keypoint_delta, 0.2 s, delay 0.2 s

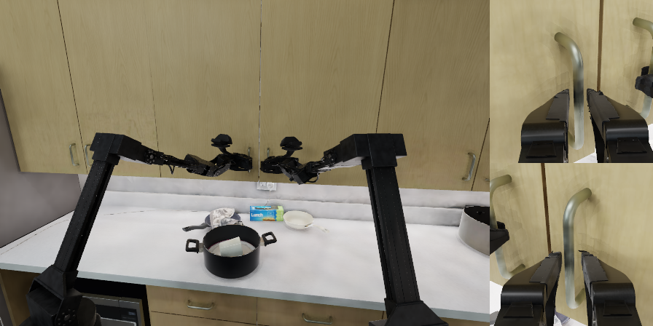R 96 216 909, -37 0 93, 93 0 37, 13. L 16 208 919, 61 -2 79, 79 1 -61, 13. Camera 644, 0 24 97, 100 0 0

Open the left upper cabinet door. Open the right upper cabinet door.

R498503500512501506488501496 L500504502491501507512501491
